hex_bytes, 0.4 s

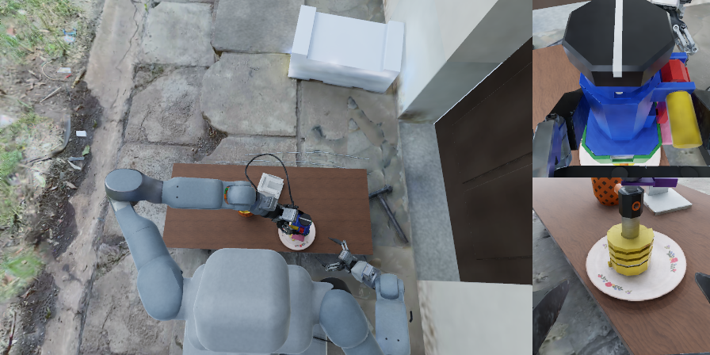R 233 1262 101, -72 46 52, 59 1 81, 100. L 138 1108 171, 76 60 -24, -29 -1 -96, 65. Camera 1529, 0 95 31, 100 0 0

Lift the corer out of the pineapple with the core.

8047FF7FC8008008000007C47FC834800800800774
